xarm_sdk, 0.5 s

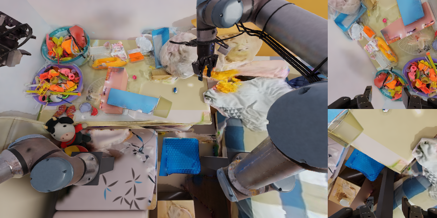R 439 -197 376, -52 -18 -84, 50 -86 -13, 50. L 408 454 606, 64 13 -76, -70 52 -49, 53. Camera 73 16 942, 32 -1 -95, 0 -100 1
right.set_servo_cartesian([438.9, -197.1, 376.1, -171.5, 32.1, 34.9])
right.set_gripper_position(482)
left.set_servo_cartesian([408.3, 454.2, 605.5, -147.1, 25.0, -111.7])
left.set_gripper_position(512)

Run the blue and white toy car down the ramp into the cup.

right.set_servo_cartesian([438.1, -200.9, 377.7, -171.8, 32.0, 34.1])
right.set_gripper_position(485)
left.set_servo_cartesian([415.4, 443.7, 603.3, -147.3, 24.1, -111.7])
left.set_gripper_position(509)
